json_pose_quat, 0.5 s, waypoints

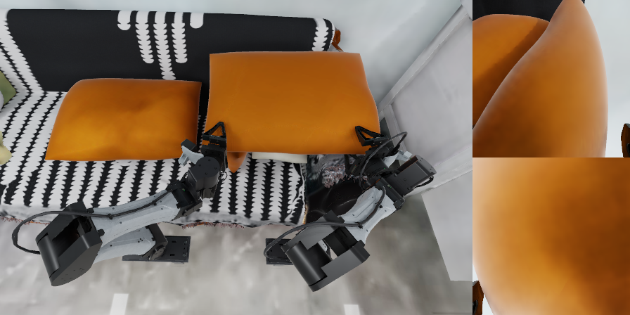R 286 -367 234, 94 26 -22, -22 -2 -98, 98. L 297 29 222, 98 -18 -12, 13 1 99, 97. Camera -93 -15 849, 46 -1 -89, 2 -100 2
{"right": {"position": [0.286, -0.367, 0.234], "rotation": [0.505, -0.613, 0.482, -0.369], "gripper": 0.098}, "left": {"position": [0.297, 0.029, 0.222], "rotation": [0.517, 0.567, 0.489, 0.414], "gripper": 0.097}}

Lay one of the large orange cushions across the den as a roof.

{"right": {"position": [0.288, -0.380, 0.246], "rotation": [0.488, -0.611, 0.474, -0.404]}, "left": {"position": [0.296, 0.031, 0.228], "rotation": [0.524, 0.565, 0.479, 0.420], "gripper": 0.098}}
